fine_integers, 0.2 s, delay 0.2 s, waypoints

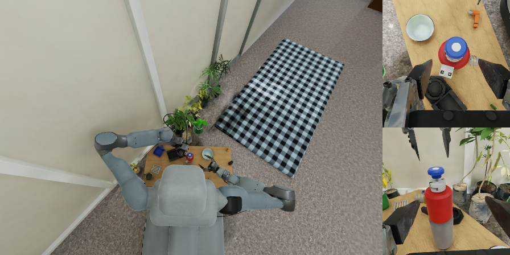R 297 -117 309, 57 80 -18, 82 -58 1, 90. L 340 3 347, -16 -48 -87, -95 31 0, 63. Camera -4 -20 1557, 42 -1 -91, 2 -100 2
29722,-11700,30887,-18136,-9494,-15194,8989,33960,336,34687,15813,-21700,4203,6332

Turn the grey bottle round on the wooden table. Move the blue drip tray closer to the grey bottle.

29490,-15091,31567,-18023,-9475,-15245,9170,35171,3654,35539,18166,-20551,4199,3634
